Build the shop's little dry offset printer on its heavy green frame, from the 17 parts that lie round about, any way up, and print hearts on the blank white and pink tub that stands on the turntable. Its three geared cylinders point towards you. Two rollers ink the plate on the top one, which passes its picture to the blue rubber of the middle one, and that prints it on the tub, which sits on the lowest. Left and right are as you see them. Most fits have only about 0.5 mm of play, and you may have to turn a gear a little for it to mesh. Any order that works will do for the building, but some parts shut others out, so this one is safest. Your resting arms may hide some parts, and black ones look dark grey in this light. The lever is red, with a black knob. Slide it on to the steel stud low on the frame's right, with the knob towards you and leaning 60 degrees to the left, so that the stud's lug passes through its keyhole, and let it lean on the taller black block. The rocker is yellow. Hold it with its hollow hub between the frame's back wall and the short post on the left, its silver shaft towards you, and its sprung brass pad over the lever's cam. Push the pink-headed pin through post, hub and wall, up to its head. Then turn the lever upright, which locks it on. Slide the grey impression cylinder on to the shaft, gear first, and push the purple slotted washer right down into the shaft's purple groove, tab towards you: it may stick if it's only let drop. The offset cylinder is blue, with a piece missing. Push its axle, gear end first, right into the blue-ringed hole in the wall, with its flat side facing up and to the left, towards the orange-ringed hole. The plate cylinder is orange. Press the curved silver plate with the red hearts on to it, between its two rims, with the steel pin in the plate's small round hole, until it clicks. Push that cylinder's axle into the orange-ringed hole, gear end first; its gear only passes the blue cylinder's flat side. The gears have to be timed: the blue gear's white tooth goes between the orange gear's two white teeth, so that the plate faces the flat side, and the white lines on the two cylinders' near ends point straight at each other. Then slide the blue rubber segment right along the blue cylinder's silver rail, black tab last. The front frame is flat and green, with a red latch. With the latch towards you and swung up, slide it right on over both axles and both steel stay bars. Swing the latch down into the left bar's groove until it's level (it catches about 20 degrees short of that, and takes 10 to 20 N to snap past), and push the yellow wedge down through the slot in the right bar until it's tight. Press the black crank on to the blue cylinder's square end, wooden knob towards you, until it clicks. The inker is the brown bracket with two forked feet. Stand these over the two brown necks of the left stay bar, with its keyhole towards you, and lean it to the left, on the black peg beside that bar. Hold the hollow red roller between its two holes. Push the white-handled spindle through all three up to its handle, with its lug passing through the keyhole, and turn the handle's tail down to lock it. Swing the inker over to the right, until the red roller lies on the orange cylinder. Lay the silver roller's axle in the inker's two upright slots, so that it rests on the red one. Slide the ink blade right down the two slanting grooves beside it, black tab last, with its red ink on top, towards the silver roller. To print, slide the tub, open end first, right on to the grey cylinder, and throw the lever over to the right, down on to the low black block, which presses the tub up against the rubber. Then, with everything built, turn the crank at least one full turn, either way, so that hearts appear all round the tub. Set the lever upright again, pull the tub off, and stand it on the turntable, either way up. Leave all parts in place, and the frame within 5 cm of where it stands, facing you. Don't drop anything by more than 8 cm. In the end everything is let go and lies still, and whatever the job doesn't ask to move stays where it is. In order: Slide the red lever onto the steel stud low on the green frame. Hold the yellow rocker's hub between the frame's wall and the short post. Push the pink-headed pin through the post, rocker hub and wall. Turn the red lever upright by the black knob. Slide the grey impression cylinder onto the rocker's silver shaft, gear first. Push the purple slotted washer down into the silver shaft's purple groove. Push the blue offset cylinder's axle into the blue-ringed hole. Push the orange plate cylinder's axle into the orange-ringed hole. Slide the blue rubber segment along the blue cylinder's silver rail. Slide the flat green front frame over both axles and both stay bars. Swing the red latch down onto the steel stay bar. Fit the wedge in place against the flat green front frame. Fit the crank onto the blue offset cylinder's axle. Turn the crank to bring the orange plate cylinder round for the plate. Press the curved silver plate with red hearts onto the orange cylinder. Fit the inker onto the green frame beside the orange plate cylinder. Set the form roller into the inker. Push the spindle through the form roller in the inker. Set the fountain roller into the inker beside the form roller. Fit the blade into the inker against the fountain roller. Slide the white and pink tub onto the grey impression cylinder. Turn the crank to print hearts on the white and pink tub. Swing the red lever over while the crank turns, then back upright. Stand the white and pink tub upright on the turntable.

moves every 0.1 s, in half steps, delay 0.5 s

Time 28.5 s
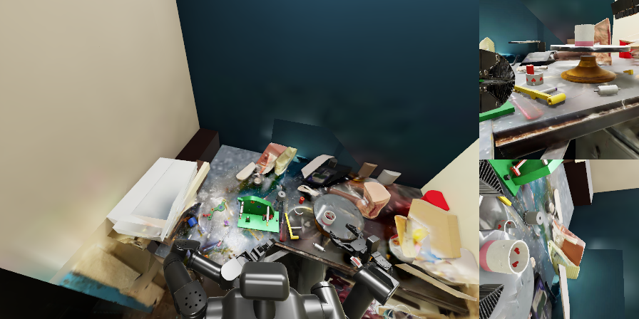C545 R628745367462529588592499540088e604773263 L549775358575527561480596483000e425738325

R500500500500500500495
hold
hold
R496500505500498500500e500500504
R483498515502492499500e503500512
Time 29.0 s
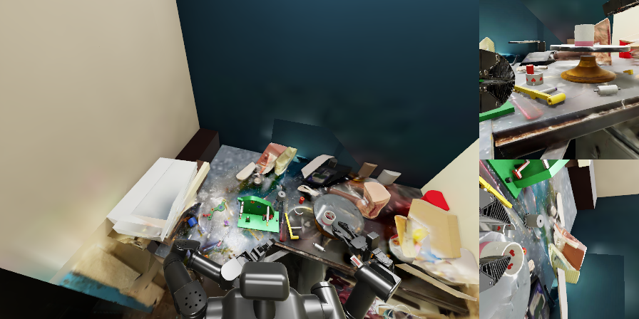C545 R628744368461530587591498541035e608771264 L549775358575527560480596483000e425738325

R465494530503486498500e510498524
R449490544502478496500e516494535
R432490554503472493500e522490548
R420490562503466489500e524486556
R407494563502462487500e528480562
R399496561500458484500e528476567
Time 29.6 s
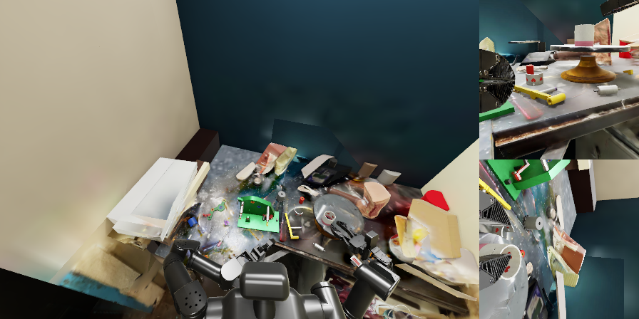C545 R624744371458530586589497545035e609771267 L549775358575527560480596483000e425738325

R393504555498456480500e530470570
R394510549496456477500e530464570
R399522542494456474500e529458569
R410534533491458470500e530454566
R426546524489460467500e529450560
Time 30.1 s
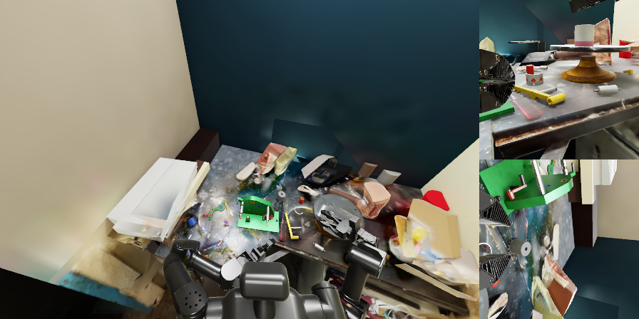C545 R604742385437534570570488570035e615767280 L549775358575527560480596483000e425738325

R445556514487462463500e527448554
R466566506486466462500e528446546
R489570502485470460500e526446540
R511572496484476461500e525446534
R531568493483480464500e525448527
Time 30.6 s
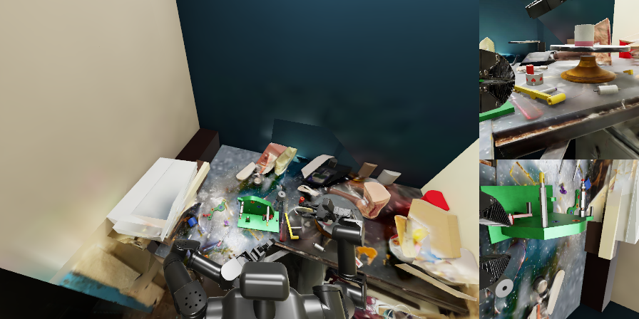C545 R580749394426555540535480592035e622757296 L549775358575527560480596483000e425738325

R547566488483484464500e522450522
R557560487484488465500e521454515
R561550485484490470500e519460512
R561540485485492474500e514466508
R555530486488496479500e512474504
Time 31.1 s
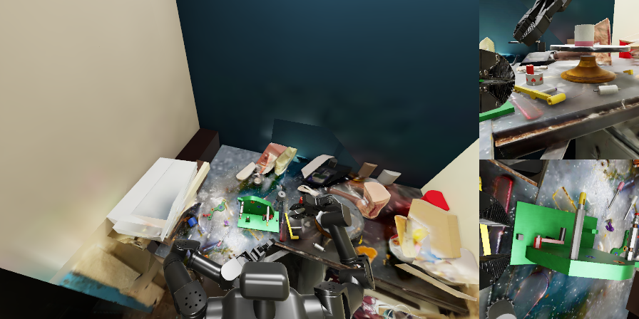C545 R579767394443581513504487599035e628744306 L549775358575527560480596483000e425738325

R542522489492498484500e510480501
R526512494495498491500e507488500
R512504497e503494501
R504500500
hold
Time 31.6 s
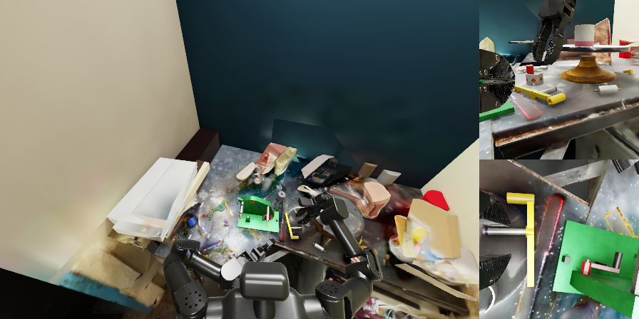C545 R593779390464593498494500600035e632735309 L549775358575527560480596483000e425738325

hold
hold
R496512498
R491522496
R490524494
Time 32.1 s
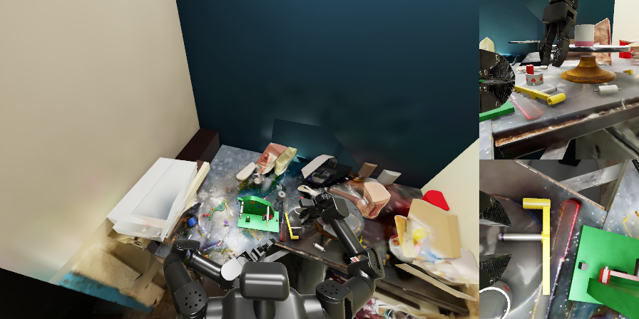C545 R596780389468595496493502600035e634733309 L549775358575527560480596483000e425738325

R488524496e511484496
R488526496e513480495
R496526493500500500500
R490522494
R491522493
R493514497
R493514497e504490502
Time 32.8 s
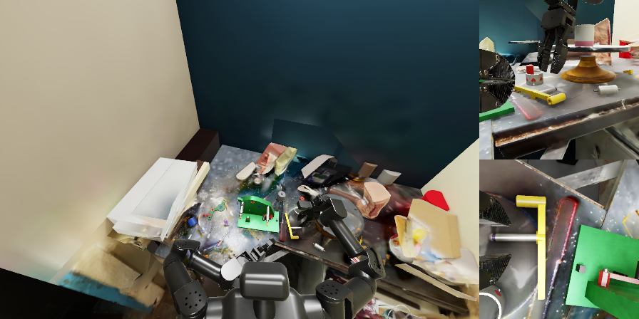C545 R594786388467594495493502600035e634732308 L549775358575527560480596483000e425738325

R493516500e504488502
R497516499
R496514500
R495512499
R495512499
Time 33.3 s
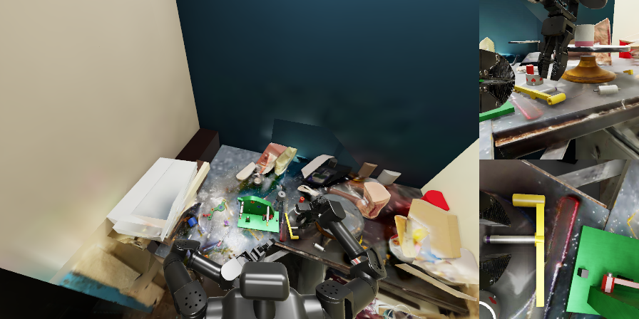C545 R592790388466594496493502600035e635732307 L549775358575527560480596483000e425738325

R495514499
R495512499
R495512499e502492503
R495512499e502490503
R500510500
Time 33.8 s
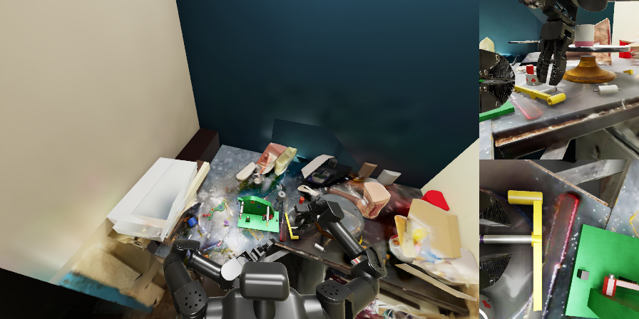C545 R591793388467594496493502600035e635731307 L549775358575527560480596483000e425738325

R498508501
R497508499
R495510499
R495512499
R495512499
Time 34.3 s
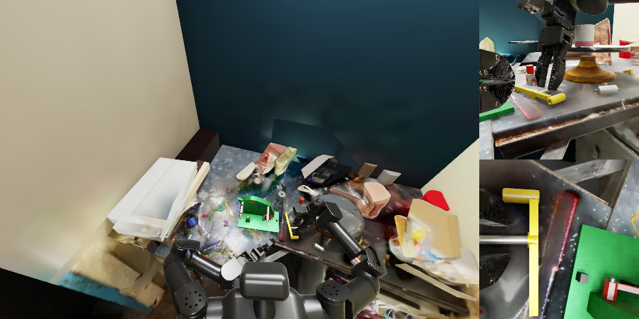C545 R590796387467594496493502600035e635730308 L549775358575527560480596483000e425738325

R495508499
R497506499
R497504499
hold
hold
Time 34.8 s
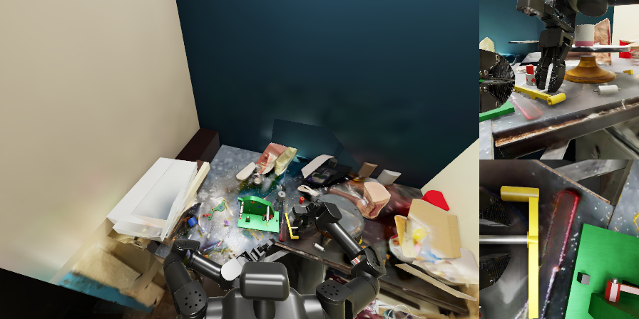C545 R590797387467594496493502600035e635731308 L549775358575527560480596483000e425738325

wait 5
R500500500498500501465
R500500500498500501465
R501500502500500500475
R500500500500500500488
R502500499500500500488
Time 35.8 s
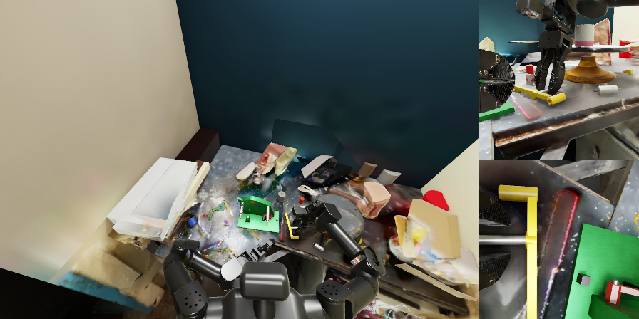C545 R589798387467594496493502600035e635731308 L549775358575527560480596483000e425738325

R500500500500500500488
R500498500
R502498499
R502500499
R501500502
hold
R503478501
R503458501
R503428501505510504490
R503408501509518511490
R507398496514526512490
R508396490516530511490
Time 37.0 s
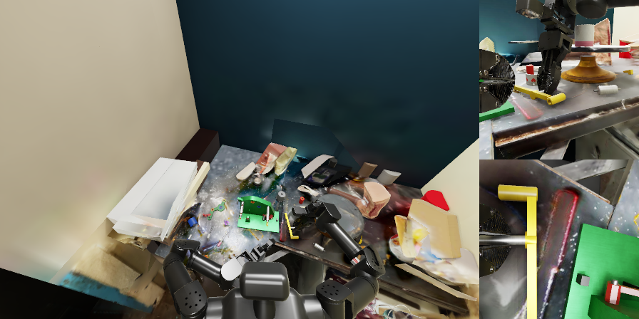C545 R589798387466594495493503600012e636730307 L549775358575527560480596483000e425738325

R509390480520526502490
R510388478525524495490
R509410472522506487490
R511434468518490480490
R505468481509492488490
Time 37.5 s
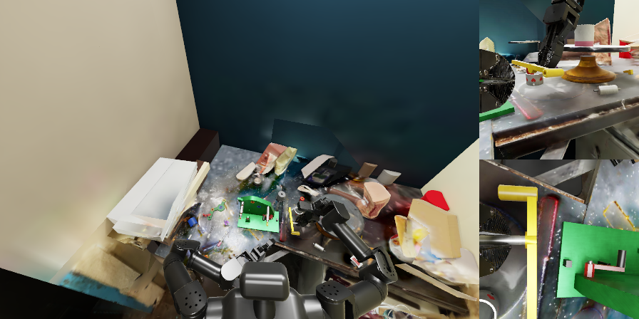C545 R589776385459591508511496599012e641723301 L549775358575527560480596483000e425738325

R504484495505498497490
R502496499
R503496501
R501496502
R501496502
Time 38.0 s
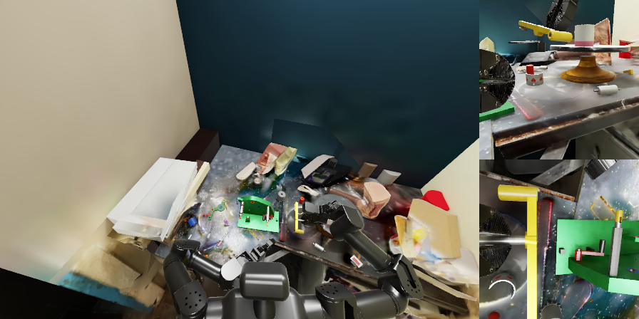C545 R591758379468591525515479597012e648712291 L549775358575527560480596483000e425738325

R501496502
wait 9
L486486499500500500538
L473472498500500500538
L452452498500500500531
L441438495500500500513
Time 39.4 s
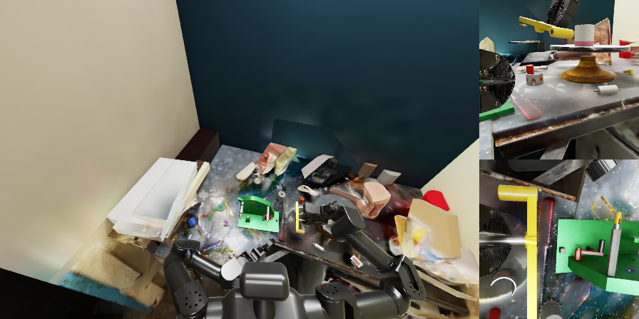C545 R591757379468591526515478596012e648711290 L549775358575527560480596483000e423736324

L461458500
L488486500
hold
hold
hold
Le498500497
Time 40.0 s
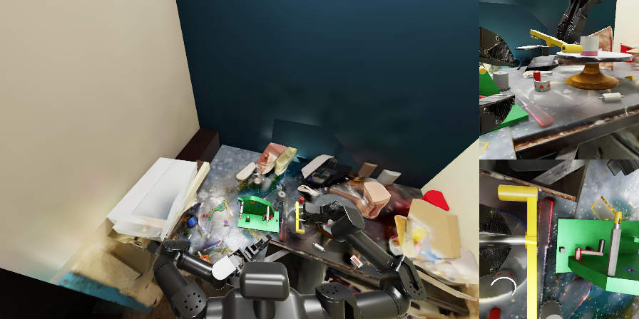C545 R591757379468591526515478596012e648711290 L540765357575526561480596483038e415731321

L497500502498498497500e498504497
L497498507494496494500e499510494
L497498511491494493500e499516491
L497498514489490493500e500520488
L493500516485488490500e499524487
L492500519483488487500e496526481
L488498523482486485500e496528477
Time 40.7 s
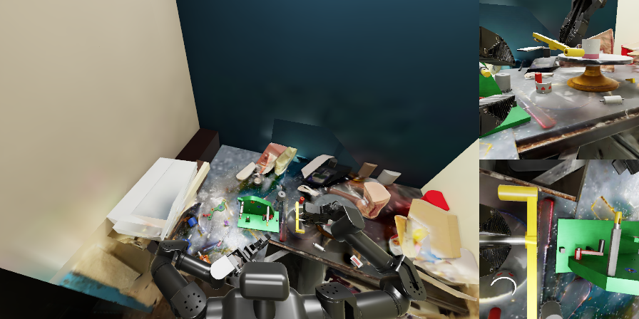C545 R591757379468591526515478596012e648711290 L539765358575527561482596480038e414731319

L482502525480484486500e496530474
L475504529479480485500e494530471
L471508529476478484500e494532466
L465510528474478483500e491530461
L459512529473478481500e489528458
